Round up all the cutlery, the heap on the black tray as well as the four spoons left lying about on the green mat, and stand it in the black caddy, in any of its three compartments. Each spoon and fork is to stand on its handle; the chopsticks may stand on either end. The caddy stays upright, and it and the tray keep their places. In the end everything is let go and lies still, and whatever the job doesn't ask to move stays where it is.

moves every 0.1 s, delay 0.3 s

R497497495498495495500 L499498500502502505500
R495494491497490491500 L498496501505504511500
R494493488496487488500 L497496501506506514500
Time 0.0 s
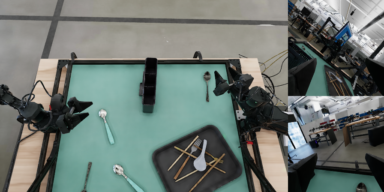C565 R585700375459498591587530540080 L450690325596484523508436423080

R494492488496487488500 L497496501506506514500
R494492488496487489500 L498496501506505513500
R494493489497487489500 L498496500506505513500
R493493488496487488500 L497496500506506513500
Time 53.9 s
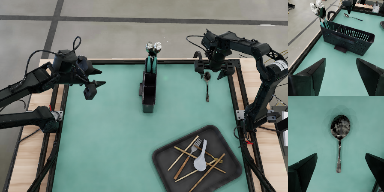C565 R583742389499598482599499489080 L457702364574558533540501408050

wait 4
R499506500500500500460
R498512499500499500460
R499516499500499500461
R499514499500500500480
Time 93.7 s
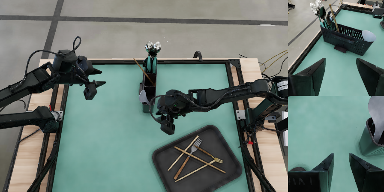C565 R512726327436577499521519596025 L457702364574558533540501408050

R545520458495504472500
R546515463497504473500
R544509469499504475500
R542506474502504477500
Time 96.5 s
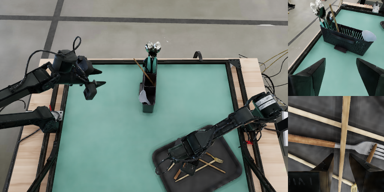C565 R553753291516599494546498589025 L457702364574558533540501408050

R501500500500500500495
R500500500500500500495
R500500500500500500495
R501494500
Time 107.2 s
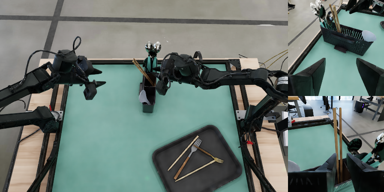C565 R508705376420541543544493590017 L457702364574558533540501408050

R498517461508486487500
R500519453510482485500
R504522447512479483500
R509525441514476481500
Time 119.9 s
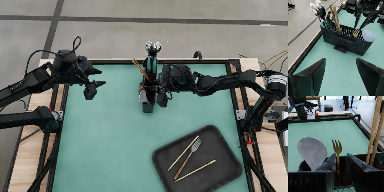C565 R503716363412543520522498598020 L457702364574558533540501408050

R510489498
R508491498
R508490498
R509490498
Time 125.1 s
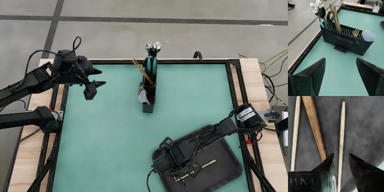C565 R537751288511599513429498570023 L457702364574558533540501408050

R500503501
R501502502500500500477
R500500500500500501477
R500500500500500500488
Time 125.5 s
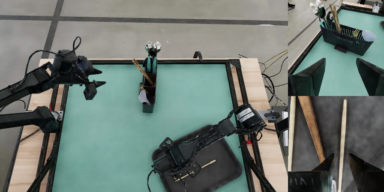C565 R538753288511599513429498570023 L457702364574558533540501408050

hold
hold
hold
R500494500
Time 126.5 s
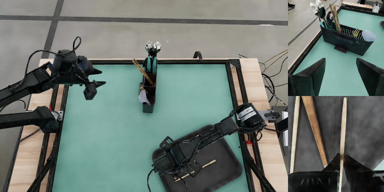C565 R537749288510599513429498570005 L457702364574558533540501408050

hold
hold
hold
R495497503499503503496
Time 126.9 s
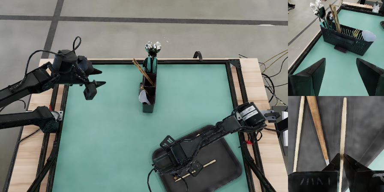C565 R538746288511599513429498570005 L457702364574558533540501408050

R482487514497509510496
R467473529493517519496
R456458546491524528496
R452444563491529535496
R457430578491533540496
R469419588492534543496
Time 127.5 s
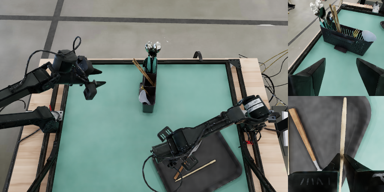C565 R529739296494600506442491581005 L457702364574558533540501408050

R485415590495533542496
R502418584498529539496
R514425571500525534496
R518441553501519527496
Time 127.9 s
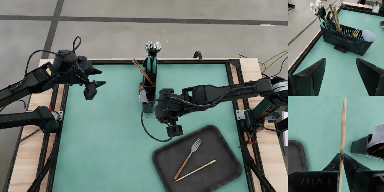C565 R513709329445583510492483598005 L457702364574558533540501408050

R514465532500511516496
R506487512500504506496
R501498502
hold
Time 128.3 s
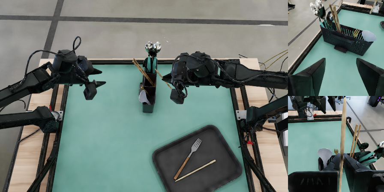C565 R518682355421553532530488595005 L457702364574558533540501408050

hold
hold
R495500504500501501496
R482501515500503504496
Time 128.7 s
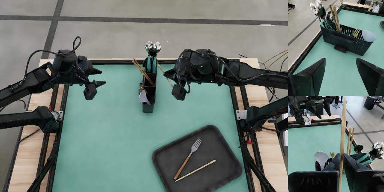C565 R519680357420550533532489594005 L457702364574558533540501408050

R468503528501505507496
R459505538501506510496
R459507540501506510496
R467509537501506509496
R479506524501504506496
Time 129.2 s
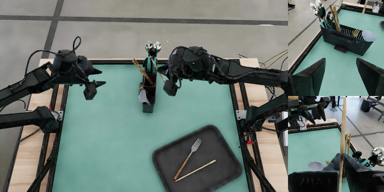C565 R510681364419545538537490592005 L457702364574558533540501408050

R492503510
R498500502
hold
hold
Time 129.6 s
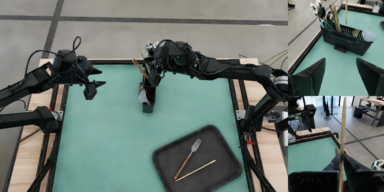C565 R499685377418536544544493589005 L457702364574558533540501408050

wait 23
R500507500
R500513500
R501516500
R501515500
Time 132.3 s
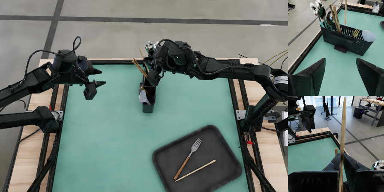C565 R499685377418536544545494589005 L457702364574558533540501408050

R500515500
R500516499
R500510500
R500509500
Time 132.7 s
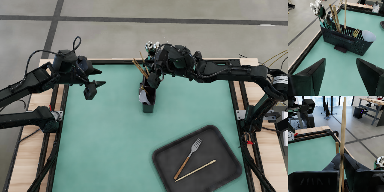C565 R499690377418536544545494589005 L457702364574558533540501408050

R500513500
R500516500
R500516499
R501515500
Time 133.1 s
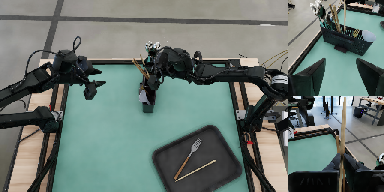C565 R499695377418536544544494589005 L457702364574558533540501408050

R500515500
R500510500
R500510500
R501513500
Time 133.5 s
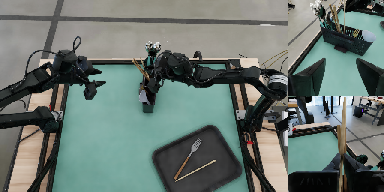C565 R499701377418536544544494589005 L457702364574558533540501408050

R501516500
R500516500
R500516501
R501516500
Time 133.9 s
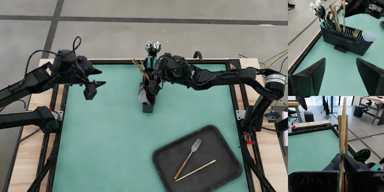C565 R500706377418536544544494589005 L457702364574558533540501408050

R501510500
R501507500
R501505500
R500504499500500500514
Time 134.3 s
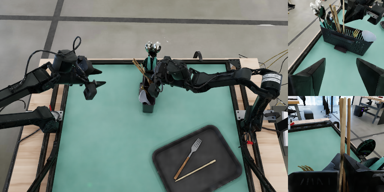C565 R500711377418536544545494589005 L457702364574558533540501408050

R500502499500500500513
R500500500500500500510
hold
hold
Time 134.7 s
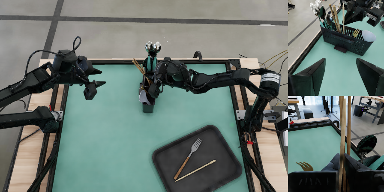C565 R500713377418536544545494589011 L457702364574558533540501408050

hold
R504496498
R507492496
R508490496
R508489496500500500513
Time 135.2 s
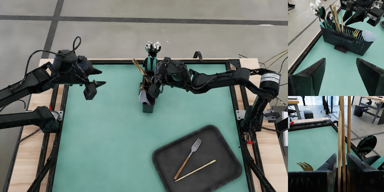C565 R500712377418536544545494589016 L457702364574558533540501408050

R508489496500500500513
R509488496500500500508
R509488495
R508488495
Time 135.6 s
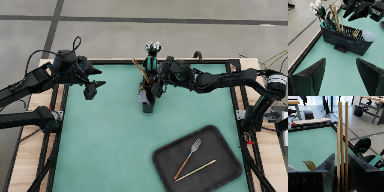C565 R503708375418536544545494589025 L457702364574558533540501408050

R508488495
R507491496
R507491496
R508490496
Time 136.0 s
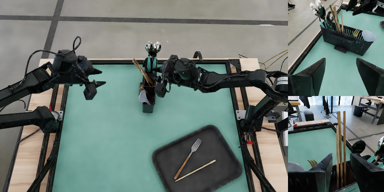C565 R507704373418536544545494589029 L457702364574558533540501408050

R509488496
R509489495
R509488496
R508489496
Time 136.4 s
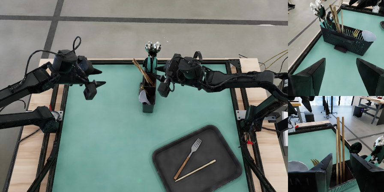C565 R510700372418536544545493589029 L457702364574558533540501408050

R507490497
R504494498
R501498499
hold
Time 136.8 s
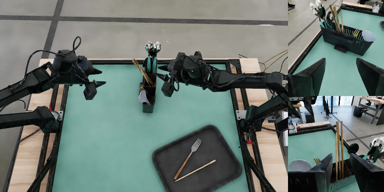C565 R513695370418536544545493589029 L457702364574558533540501408050

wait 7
R498501498500499499500
R494507490498497497500
R489514480496495493500
R485520469495492490500
R483525459494489487500
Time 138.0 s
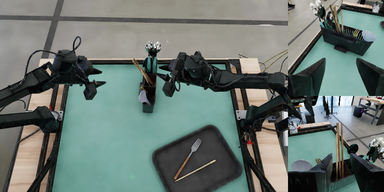C565 R513695369418537543544493590029 L457702364574558533540501408050

R484531449493487484500
R487535440492486481500
R492538433492485478500
R499539427494484476500
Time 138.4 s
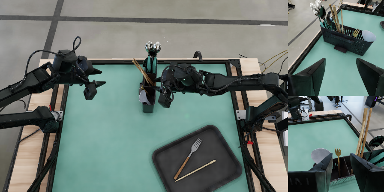C565 R507704355420552530532494595029 L457702364574558533540501408050

R508538424495483475500
R516536424497483474500
R525534425498484474500
R533531429500484474500
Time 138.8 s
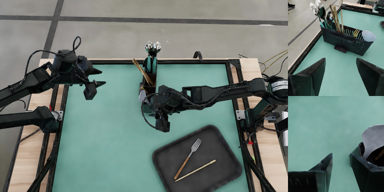C565 R505719328436577508509497600029 L457702364574558533540501408050

R539527435502485474500
R543522441504486475500
R545517449505486477500
R545514457506488480500
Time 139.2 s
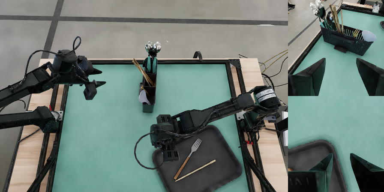C565 R515732298468595496486500599029 L457702364574558533540501408050

R541510465507489482500
R537507473507491485500
R530504480506493488500
R522502486504495492500
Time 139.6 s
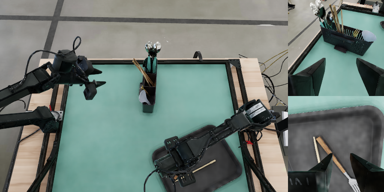C565 R533740278499600500468500595029 L457702364574558533540501408050

R513501493503497495500
R505500497
hold
hold
